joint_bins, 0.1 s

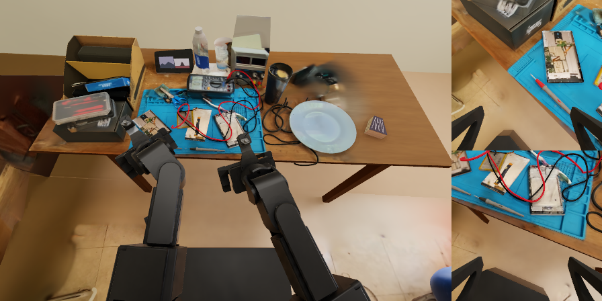R joints 8 -3 24 -104 6 -2 53, 465 -18 93, 66 25 -71, 36 -93 0, 99. L joints 2 8 -4 95 -16 45 -56, 511 257 92, 52 48 -71, 68 -73 0, 99. Torso joints 0. Base. Camera 219 28 600, 50 -1 -87, 0 -100 1

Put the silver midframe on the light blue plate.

128 128 128 128 128 128 128 252 128 128 128 128 128 128 128 252 128 132 128 128
